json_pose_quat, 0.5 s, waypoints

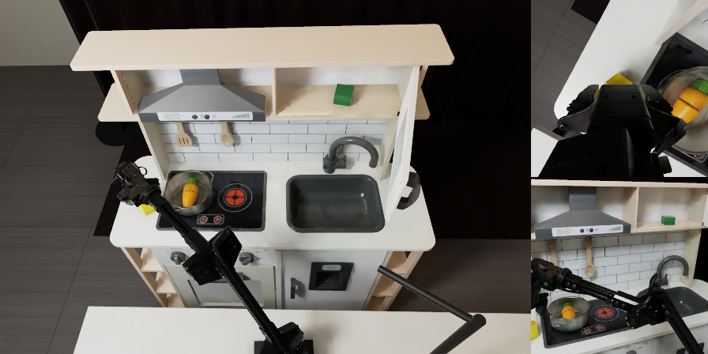R 352 334 72, 31 14 -94, 46 -89 1, 49. Camera -199 8 831, 62 2 -79, -1 -100 -4
{"arm": {"position": [0.352, 0.334, 0.072], "rotation": [0.034, -0.957, -0.232, -0.169], "gripper": 0.049}}

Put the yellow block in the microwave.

{"arm": {"position": [0.360, 0.344, 0.029], "rotation": [0.035, -0.956, -0.239, -0.166], "gripper": 0.050}}
